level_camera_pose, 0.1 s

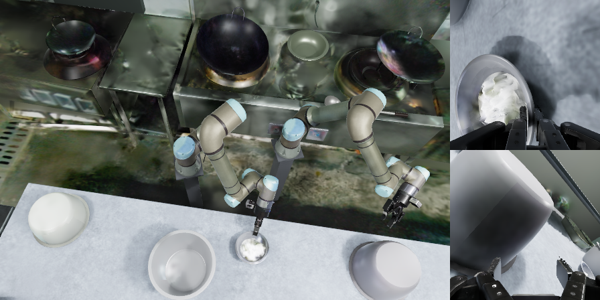R 796 1527 487, -60 35 -72, -69 -68 24, 71. L 160 1632 466, -20 79 -58, 26 61 75, 11. Camera 1676, 0 86 51, 100 0 0
R699882372440535428431432524071 L540908366480579442526561575011

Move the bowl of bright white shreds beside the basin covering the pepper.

R699882372440535428431432525070 L540907366480579442526561575000
